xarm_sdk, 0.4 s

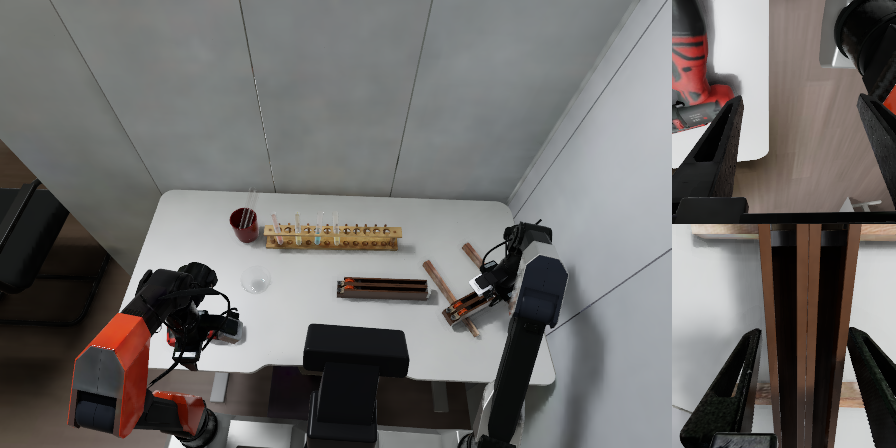R 369 -382 65, -13 18 -97, 85 53 -1, 50. L 124 313 183, -15 2 -99, -98 -12 15, 70. Camera -92 4 1042, 56 3 -83, 8 -100 1
right.set_servo_cartesian([369.1, -382.0, 65.0, -179.2, -13.0, 121.7])
right.set_gripper_position(448)
left.set_servo_cartesian([123.9, 312.7, 183.1, 171.4, 2.0, -83.6])
left.set_gripper_position(624)

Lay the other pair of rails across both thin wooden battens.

right.set_servo_cartesian([372.7, -355.6, 111.6, -179.9, -10.9, 118.9])
right.set_gripper_position(440)
left.set_servo_cartesian([123.9, 312.7, 183.1, 171.4, 2.1, -83.6])
left.set_gripper_position(627)
